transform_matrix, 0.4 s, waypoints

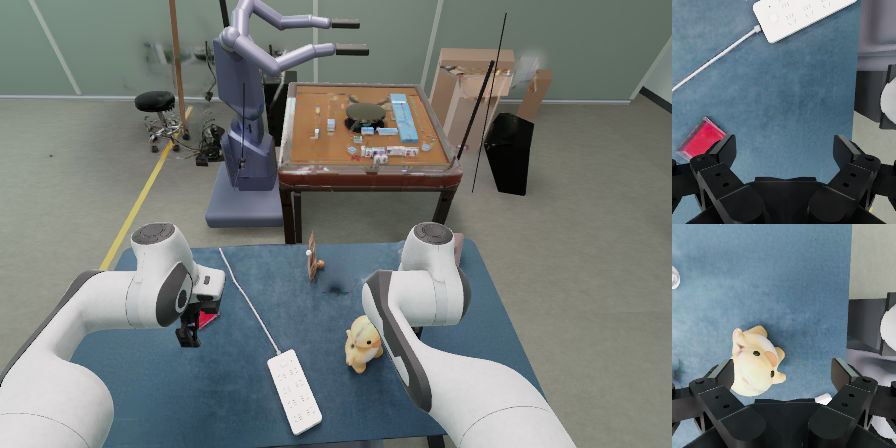R 332 -251 314, 2 -3 -100, -100 -1 -2, 85. L 326 245 308, -1 -1 -100, -100 0 1, 85. Camera -89 -42 1081, 70 -4 -71, -3 -100 4
right matrix: 0.013 -1.000 0.016 0.332 -1.000 -0.013 -0.027 -0.251 0.027 -0.016 -1.000 0.314; gripper: 0.085
left matrix: 0.005 -1.000 -0.007 0.326 -1.000 -0.005 -0.007 0.245 0.007 0.007 -1.000 0.308; gripper: 0.085

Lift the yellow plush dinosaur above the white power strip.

right matrix: 0.013 -1.000 0.016 0.351 -1.000 -0.013 -0.027 -0.228 0.027 -0.016 -1.000 0.295
